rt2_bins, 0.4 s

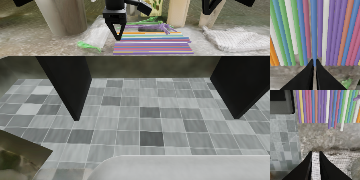R 485 -145 116, -1 0 -100, 100 1 -1, 11. L 524 117 20, 0 0 -100, -100 -1 0, 4. Base. Camera 63 59 225, 70 0 -72, 0 -100 0

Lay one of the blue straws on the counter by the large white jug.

0 128 128 128 128 128 128 224 129 130 140 129 125 128 250 128 128 128
